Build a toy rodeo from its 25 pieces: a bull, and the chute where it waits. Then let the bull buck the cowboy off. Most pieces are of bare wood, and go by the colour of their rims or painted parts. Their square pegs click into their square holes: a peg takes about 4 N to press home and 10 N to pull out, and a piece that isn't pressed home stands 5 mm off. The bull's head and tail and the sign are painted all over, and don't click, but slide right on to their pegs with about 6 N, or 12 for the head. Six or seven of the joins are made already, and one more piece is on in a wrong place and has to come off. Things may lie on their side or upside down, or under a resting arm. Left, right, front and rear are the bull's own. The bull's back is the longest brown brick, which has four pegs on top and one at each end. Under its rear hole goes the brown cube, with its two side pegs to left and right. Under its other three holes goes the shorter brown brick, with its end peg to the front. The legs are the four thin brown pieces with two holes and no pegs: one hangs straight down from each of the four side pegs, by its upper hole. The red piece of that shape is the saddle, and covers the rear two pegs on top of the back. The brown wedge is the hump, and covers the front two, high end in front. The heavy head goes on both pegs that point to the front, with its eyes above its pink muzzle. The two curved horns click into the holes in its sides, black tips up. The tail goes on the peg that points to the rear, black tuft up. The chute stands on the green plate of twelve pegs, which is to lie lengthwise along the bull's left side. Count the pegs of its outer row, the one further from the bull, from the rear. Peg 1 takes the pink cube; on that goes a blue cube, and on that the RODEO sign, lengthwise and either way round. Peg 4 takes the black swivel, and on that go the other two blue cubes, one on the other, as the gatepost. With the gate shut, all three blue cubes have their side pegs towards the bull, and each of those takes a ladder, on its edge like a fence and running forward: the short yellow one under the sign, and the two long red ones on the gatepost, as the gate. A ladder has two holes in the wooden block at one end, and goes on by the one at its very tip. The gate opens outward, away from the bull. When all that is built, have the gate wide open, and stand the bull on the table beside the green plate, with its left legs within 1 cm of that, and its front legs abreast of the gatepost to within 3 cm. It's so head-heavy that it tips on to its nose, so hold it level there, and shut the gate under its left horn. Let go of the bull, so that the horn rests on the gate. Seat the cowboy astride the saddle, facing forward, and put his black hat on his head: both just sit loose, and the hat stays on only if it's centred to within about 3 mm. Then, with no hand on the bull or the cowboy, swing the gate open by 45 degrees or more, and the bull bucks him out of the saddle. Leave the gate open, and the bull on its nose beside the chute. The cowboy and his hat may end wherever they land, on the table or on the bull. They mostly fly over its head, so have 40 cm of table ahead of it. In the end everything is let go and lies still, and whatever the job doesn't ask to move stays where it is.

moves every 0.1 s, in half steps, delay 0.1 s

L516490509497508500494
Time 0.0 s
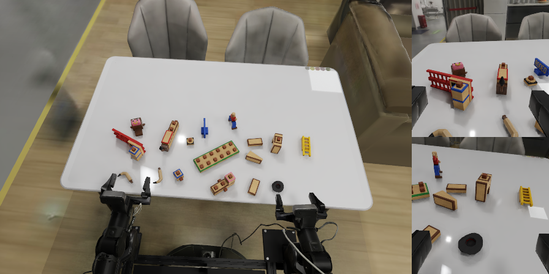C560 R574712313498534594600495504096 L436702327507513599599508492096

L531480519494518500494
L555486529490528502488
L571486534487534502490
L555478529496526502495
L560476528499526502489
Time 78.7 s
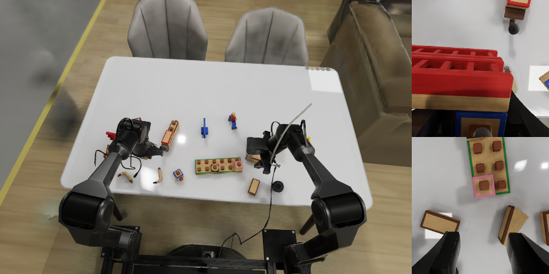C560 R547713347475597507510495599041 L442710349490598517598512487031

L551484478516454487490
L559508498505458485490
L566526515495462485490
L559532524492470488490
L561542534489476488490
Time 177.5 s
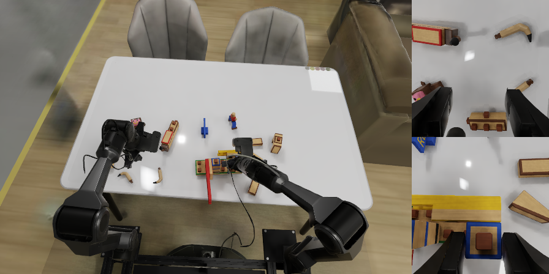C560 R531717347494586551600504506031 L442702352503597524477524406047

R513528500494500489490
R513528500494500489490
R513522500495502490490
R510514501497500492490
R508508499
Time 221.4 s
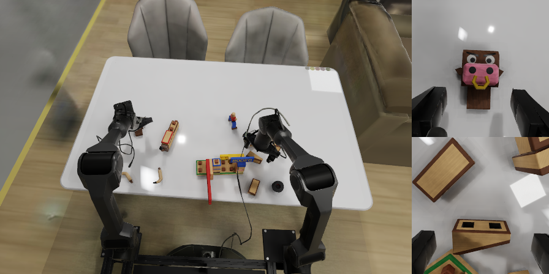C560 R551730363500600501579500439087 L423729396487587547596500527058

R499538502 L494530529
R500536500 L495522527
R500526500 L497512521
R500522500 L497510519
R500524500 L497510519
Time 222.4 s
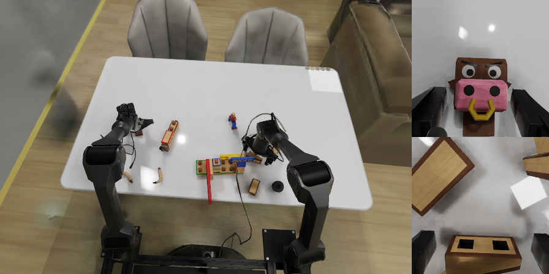C560 R551739363501600501579500438087 L421738400487588547596500526058

R500508497497502500460 L500498513503498500460
R501508498497502500460 L500496513503498500460
R501508498497502500460 L499498510503498500460
R498508499498500499460 L499498510503498500460
R498506499498500499460 L501498508503500500460
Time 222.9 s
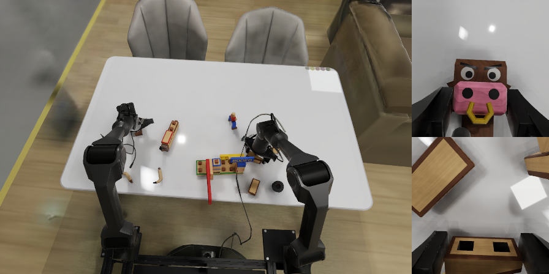C560 R551739363501600501579500438062 L421738401487587547596500527044

R501506498498500499460 L500498506503500500460
R501506498 L502498504
R501506498 L502498504
R501506498 L502498504
R501506498
R500506500
R500504500
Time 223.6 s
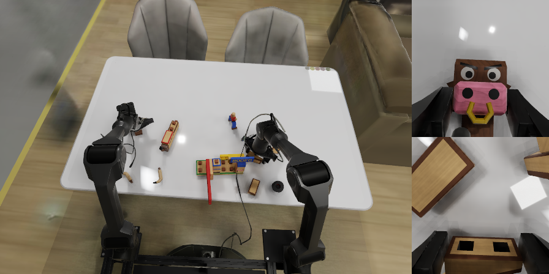C560 R551739363501600501579500438062 L421738401487587547596500528044

R500504500
R501504498
R501504498
R500504500
R500504500
R500504500
R500504500
R500482500 L500482500
R500460500 L500462500
R500444500 L497456482493510502490
R500426500 L496452462487522502490
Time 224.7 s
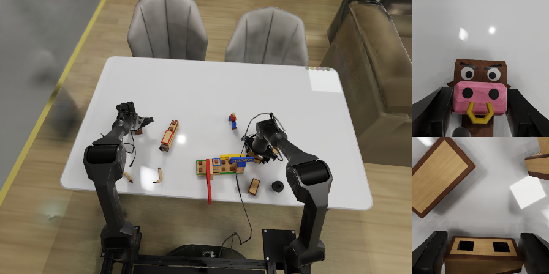C560 R551738363501600500579499438062 L421737402487587547596500527044

R500436500 L496460444485534503490
R498448499 L498474432483542501490
R498460499 L503492426483546501490
R500466500 L508502423484548497490
R499466502 L516502426488550495490
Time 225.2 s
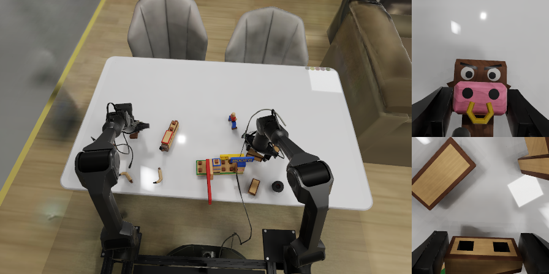C560 R551734363502600498579498438062 L420732392496591541600503502044

R499466502 L520500428492552493490
R499472502 L525498431497552492490
R500482500 L529500435499550489490
R500492500 L534500439505550488490
L537502442507548485490
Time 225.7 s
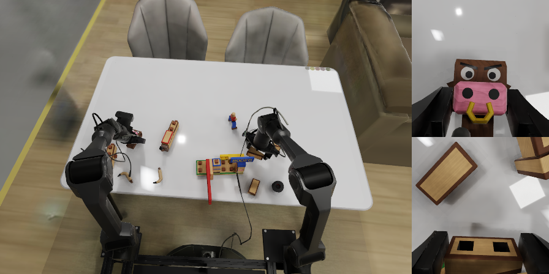C560 R551730364501600501579499438062 L422732380512592538595501468044

L532502456505534488490
L532510466503526487490
L530516471503520487490
L529520472503518487490
L524514478502512486490
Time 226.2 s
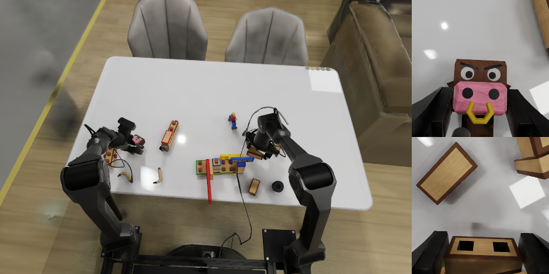C560 R551730364501600501579499438062 L425733374522589540585502447044

L522512484500504487490
L520514489498500487490
L522520487496500486490
L523522486493500486490
L524528484492500485490
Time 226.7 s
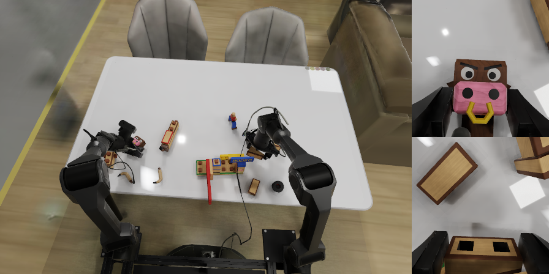C560 R551730364501600501579499438062 L425735374523587543582505444044

L524524484492500485490
L524518484492500485490
L524512484492500485490
L524512484492500485490
L524512484492500485490
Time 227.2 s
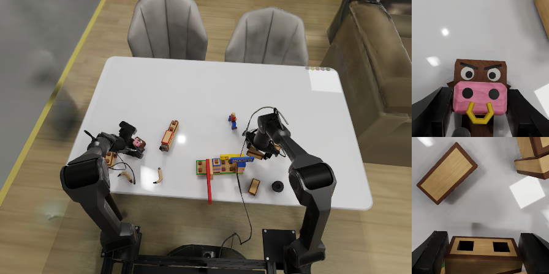C560 R551730364501600501579499438062 L425737374523587543583505444044

L524512484492500485490
L520510486495500488490
L518506489495500490490
L511502494497502495490
L507502495
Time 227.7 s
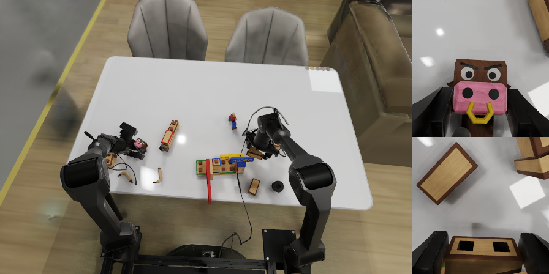C560 R551730364501600501579499438062 L427738373527587541583501445044

L505502497
hold
hold
L501500498498500499517
L501500498498500499517
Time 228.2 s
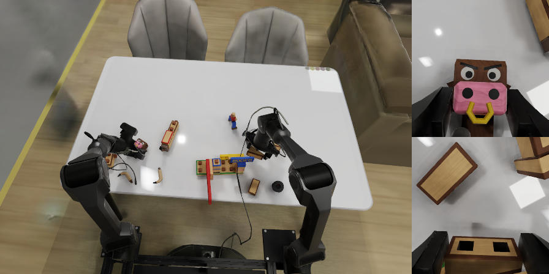C560 R551730364501600501579499438062 L427738373527587541583500444044

L501500498498500499515
hold
L496500502
L496500502
L497500503
R484478510506504505490 L491488498
R466454521512506513490 L487474491
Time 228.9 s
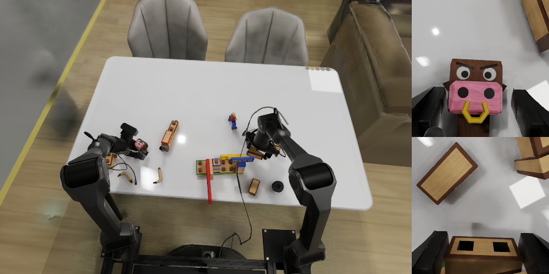C560 R551730364501600501579500438062 L428738372529587540583498444059

R467454519512506513490 L487474491503500503500
R459444517513508516490 L489466491
R454440516513508519490 L491464489
R453438515513508519490 L492466485
R449432514513508522490 L496464486503500500500
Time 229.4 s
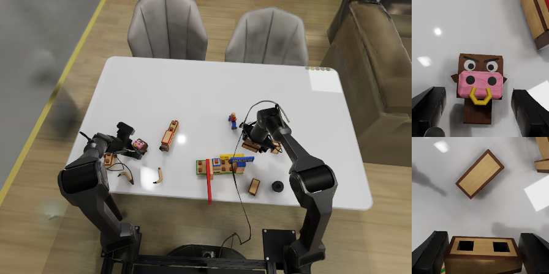C560 R544720368494599510576511436062 L426733370528587541583499445059

R444428513513506525490 L500460484
R441426513515506526490 L503456484504498498500
R430412511517506533490 L519438472512494495500
R417398510519506540490 L533422462519490490500
R405390503518504544490 L554410449528486482500
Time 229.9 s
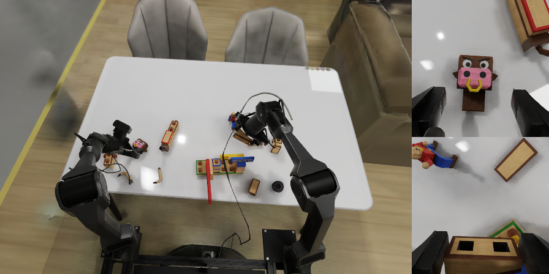C560 R533705371478595520569530435062 L427722366528584547584502446059

R399386498518502547490 L570406444534484476500
R396390489515498550490 L575412440536482473500
R392394484512496553490 L575422443538482472500
R395406484509496550490 L569438457532480472500
R400418485508498549490 L561448468528480471500
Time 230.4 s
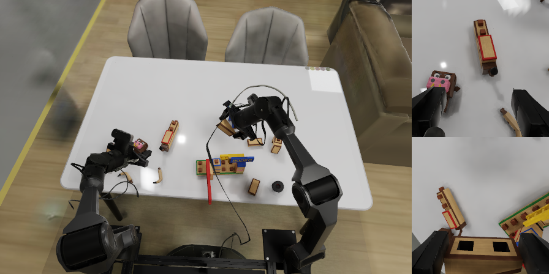C560 R516688368455586525560549437062 L441705355534567566589500455059

R416432491508498543490 L547460482521482476500
R413444491505500546490 L548462491516480469500
R407454489499500550490 L552460497513478464500
R421464493500500543490 L541470501508480470500
R423484494496502541490 L543468508503480469500
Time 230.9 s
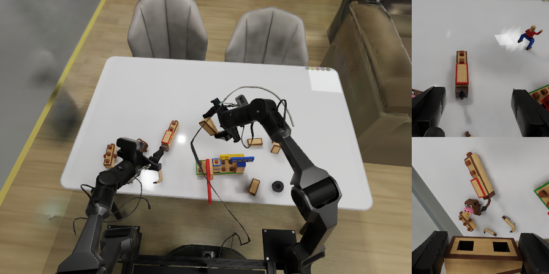C560 R501681364436573522549561438062 L453694350537549579592490463059

R422506496492506540490 L549464513500480466500
R431510501491508538490 L544468514500484469500
R452500506495506527490 L547460516502484467500
R472488511500506518490 L552454516503486469500
R484480513503506515490 L549458513501486472500
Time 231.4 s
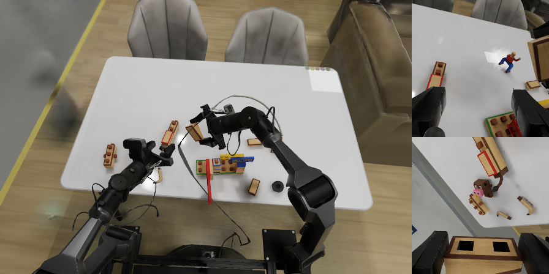C560 R490685361425564518539564434062 L465687350540538583590469470059

R487480512504506514490 L549464510498486472500
R487480512502506513490 L547470509498488475500
R488478511502506513490 L545474509498492477500
R489482509501506511490 L540476508502494483500
R493486508502504507490 L535480509503496490500
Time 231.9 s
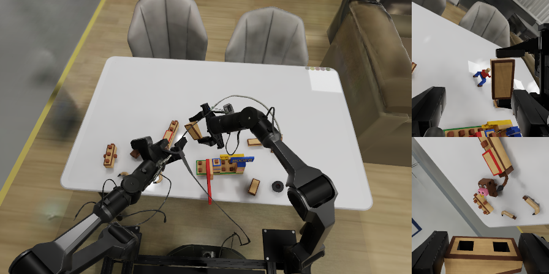C560 R489683362423561520535566433062 L476679350544530585580445478059

R497492503 L529482509505496494500
L522484511505496497500
L515488513506496502500
L511492518508496507500
L512496523509496508500
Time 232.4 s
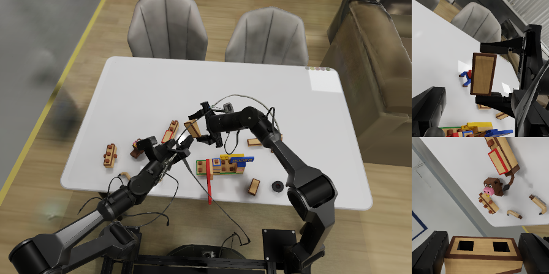C560 R488682363422559521533567433062 L481677349545528585576438480059

L512498526508496507500
L513496527509498508500
L512494526511498509500
L506494521509498511500
L501494517509498511500
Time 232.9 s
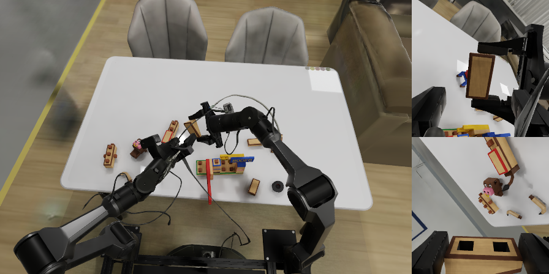C560 R488682363422559521533567433062 L483678351545528585574436481059

L498492517511498512500
L498494517509498511500
L500494516509498511500
L498494511509498508500
L495494509508496507500
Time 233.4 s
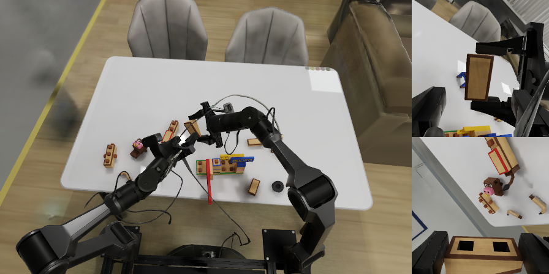C560 R488682363422559521533567434062 L484677352545528585576438480059

L495494506505496504500
L496498505
hold
hold
hold
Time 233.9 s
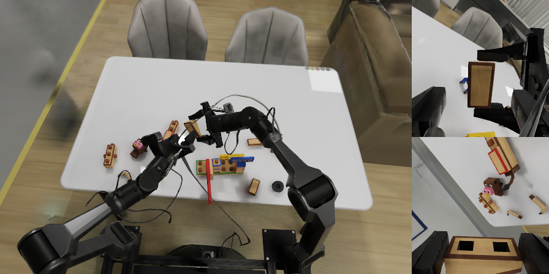C560 R488682363422559521533567434062 L483677353543526586578441479059

hold
L509504511498502499500
L516506522499504502500
L513504519
L513504519
